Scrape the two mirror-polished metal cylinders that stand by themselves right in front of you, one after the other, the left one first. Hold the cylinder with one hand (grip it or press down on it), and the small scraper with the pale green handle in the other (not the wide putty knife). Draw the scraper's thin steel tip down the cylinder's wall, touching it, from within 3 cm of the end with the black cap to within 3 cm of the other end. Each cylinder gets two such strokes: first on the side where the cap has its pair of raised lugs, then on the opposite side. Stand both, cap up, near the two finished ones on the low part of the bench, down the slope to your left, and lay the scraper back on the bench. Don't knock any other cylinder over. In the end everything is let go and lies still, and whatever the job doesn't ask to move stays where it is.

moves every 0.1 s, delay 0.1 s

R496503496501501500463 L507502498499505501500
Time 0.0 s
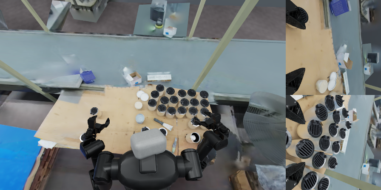C565 R610788338466559573591501541093e577780235 L412784332515556582598503480093e428777213

R492507491501503500463 L514503497499509502500
R479515481503505499468e470500461 L531508494497520505500
R469520475505506497484e478486420 L547512492495529506500
R459523469504505496500 L553514491493533508500
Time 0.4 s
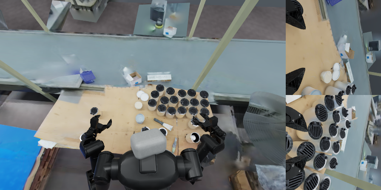C565 R605790334471555578593497536057e571778225 L422785331528559576592507461093e422775212

R457524466502503495500 L553514492493533508500
R454521465502504497500e499441412 L554513492494534508500
R454521463502505498500 L553512491495534508500
R454522458501507500500 L551512489495534508500
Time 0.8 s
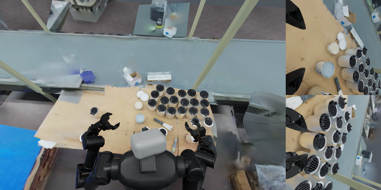C565 R590796323482550585596488527056e569761190 L443790328552569551563509423093e404767219

R455523455502510502500e496430450 L550513487496534507500
R458528449501513504500e497434462 L548514484497534507500
R460535445500514506500 L546514482497534507500e485483550
R466542442501516507500 L544514480497534506500
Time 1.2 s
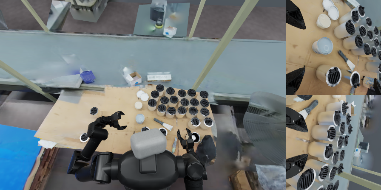C565 R576803306496544590599488510056e567737171 L464795323562576519519509402093e393761236

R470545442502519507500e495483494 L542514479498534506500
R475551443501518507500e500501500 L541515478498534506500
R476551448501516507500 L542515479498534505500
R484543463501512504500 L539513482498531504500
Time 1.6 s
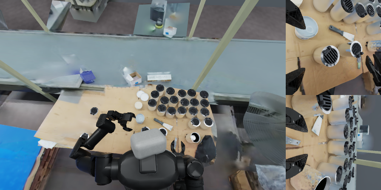C565 R568819284516540590599497484056e564731169 L480800315557581486470505405093e394758255

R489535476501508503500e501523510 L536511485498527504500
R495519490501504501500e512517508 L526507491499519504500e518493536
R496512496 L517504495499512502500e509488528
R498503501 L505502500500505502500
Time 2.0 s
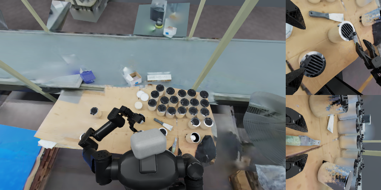C565 R565831275525540588596500473056e564739171 L493803310545583467441501419093e403759270

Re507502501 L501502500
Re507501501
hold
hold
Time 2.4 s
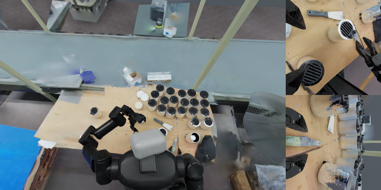C565 R565832275525540588596500473056e566740172 L494804310544583466439500421093e403757273

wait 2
R499501499
R498503499
R497504498500501501500e516506505
R496504499e521508506
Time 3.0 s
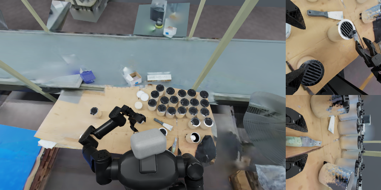C565 R565832274525540588596500473056e566740173 L494804310543583466439500421093e403757273

R494503500
R496504501
R499505500e518508507
R500505500e523509509
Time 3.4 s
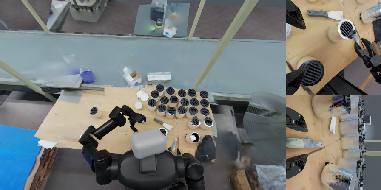C565 R564834274526540588596500472056e571743175 L494804310543583466439500421093e403757273

R497504501
R497504501
R500504500e513507508
R500505500e516508509
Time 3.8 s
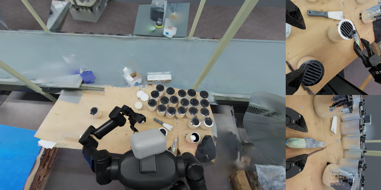C565 R564836274525540588596501472056e577745177 L494804310543583466439500421093e403757273

R498504502
R497504501
R499504500
R500505500e508506507
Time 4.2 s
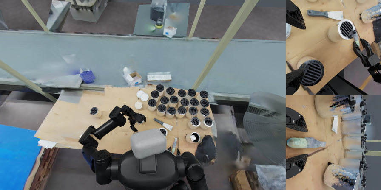C565 R563837274525540588596501473056e580747180 L494804310543583466439500421093e403757273

R500505500e510507508
R500500500
R500500500500500500500
hold
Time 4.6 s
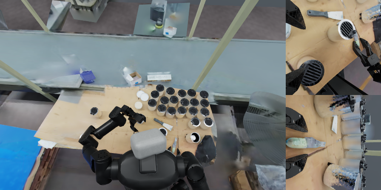C565 R564837275525539589596501472056e583749182 L494804310543583466439500421093e403757273

hold
hold
hold
R499499500500500500460 L496501495500502500500
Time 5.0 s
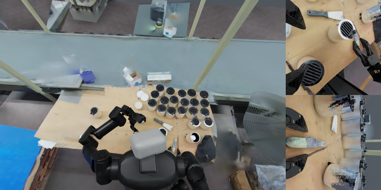C565 R564837275525539589596501472056e583749182 L494804310543583466439500421093e403757273

R500498500500500500460 L491502491500504500500
R500498500500500500460 L478503480500509500500
R500499499500500500470 L467503471500513501500e470479490
R500499499500500500477e507501503 L472512470500511501500e473480491
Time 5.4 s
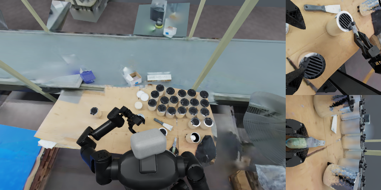C565 R564837275525539589596501472024e583749182 L489804304541583462431501427093e400756270

R500500500500500500477e509501504 L481521472501509502500
R499500501500499500477 L498531472500505501500
L510538474
L514536477
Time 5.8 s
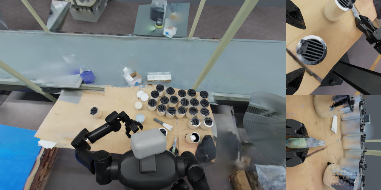C565 R564837275525539589596501472024e585749183 L485813294536585461425501434093e394753266

L512532479
L508523486
L505515489
L502507495499500500460
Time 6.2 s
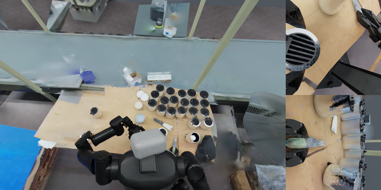C565 R564837275525539589596501472024e585749183 L489824288536584460424501434093e397757264

L500503498499500500460
L500501499499500500460
L500501499500500500460
L500501499500500500460
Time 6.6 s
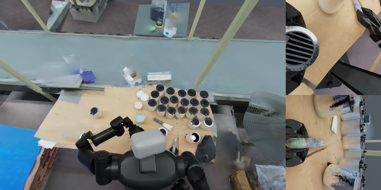C565 R564837275525539589596501472024e585749183 L490825288536584459424500435081e397757264

L500501499500500500460
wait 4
R499492500501500499490 L501491501499498499490
R497485500502499499490 L502482503499496499490
R489465501508497495490 L509464516499484493490
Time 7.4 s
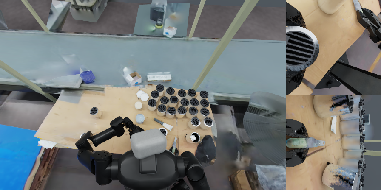C565 R563835275525538589596501473024e585748182 L490824287537584459426500433081e396757263

R483449501513495490490 L515452529499474488490
R477451502515494489490 L513453539500470487490
R477459504515493490490 L512459541500469486490
R475468509515493490490 L510464543499469486490
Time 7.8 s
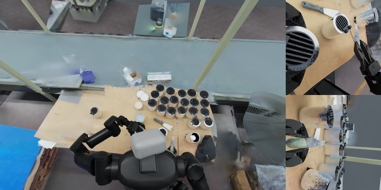C565 R555817275521518596598493480024e582746179 L496807299561575476455509411081e391755258

R473472512515493490490 L508467544499470486490
R467478518514493491490 L506470545499470486490
R464482521514492491490e496524517 L505472544499469485490e512522472
R458486527513493492490e495528522 L504475543499469485490e520528469
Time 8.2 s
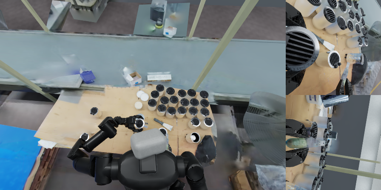C565 R542806279511495599598484489024e578751182 L498796318579561508500512401081e391757249

R452489531511492492490 L504476540498470484490
R445490536509494493490 L502479537498470485490
R444492538508495492490 L500482535498469485490
R441492541506496493490e479528530 L500484528498469484490
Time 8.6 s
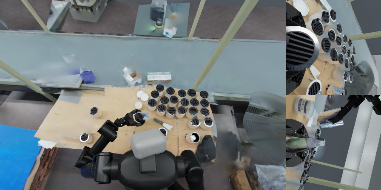C565 R522802291500480598596473495024e572761190 L498789334578546543545506411081e403769238

R442493543504497493490e481527533 L500485524498470484490
R442487542503497495490 L501486520497470484490
R445487540502498496490 L501486520497470484490e565516466
R462488532501499497490e481514524 L503485517498473485490
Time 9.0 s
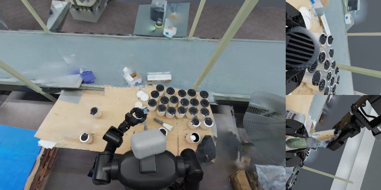C565 R499799306494476597593464497024e562770200 L496785345559533574580492440081e423778225

R474488526500500497490e494511522 L505484515498477487490
R486490515 L506486511499484490490e527502496
R492491508 L506488508500491493490e508501504
R498497503 L503494505500497498490
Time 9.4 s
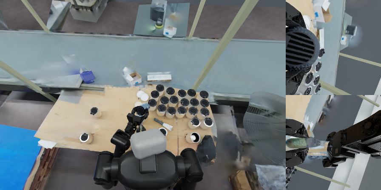C565 R490796314493476597592461497024e557774206 L496780351539528588591478466081e441781218

R499498502e506503507 L502495503
R499499501e506503507 L502495501
R498497501 L501495501
R499498501 L501495501
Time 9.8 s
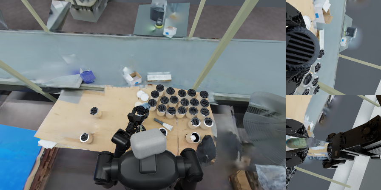C565 R490795315493476597592461497024e559775208 L497780351538528588592477468081e441781219

L501495501
L501495501
L501495501
L501495501
L501496501
L500497501
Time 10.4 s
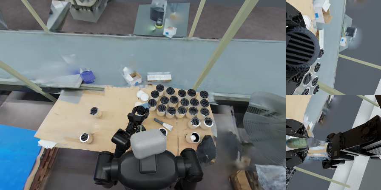C565 R490795315493476597592461497024e559775208 L497780352538528588592477468081e441781220

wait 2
R500499501
R500497503
R501496504500500501490e510505511
R501497503e514506515
